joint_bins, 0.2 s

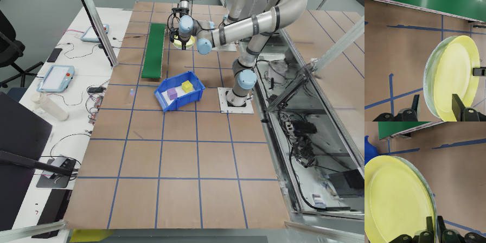R joints 77 -96 125 -109 -51 -17, 418 -157 209, 1 64 -77, 0 -77 -64, 9. L joints -92 -85 -118 -64 50 -1, 419 51 261, 0 -64 -77, 0 -77 64, 45. Camera 455 1073 917, -4 -48 -88, -100 0 4

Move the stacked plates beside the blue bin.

128 128 128 128 128 128 0 121 118 122 149 128 119 129
